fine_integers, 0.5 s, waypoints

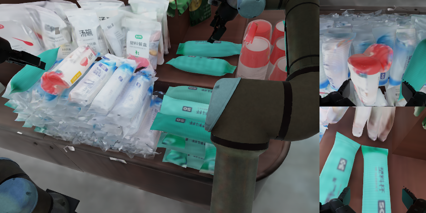R 803 -58 397, 9 50 -86, 98 11 17, 88. L 370 454 537, 49 2 -87, -1 100 2, 88. Camera -18 -220 965, 55 33 -77, 33 -93 -17
80346,-5799,39669,-18197,-21247,-6612,8760,37035,45390,53729,-66,26299,243,8759

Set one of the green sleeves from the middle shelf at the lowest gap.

81955,-4779,33572,-18102,-20664,-5244,8760,37036,45390,53731,-67,26299,243,8760
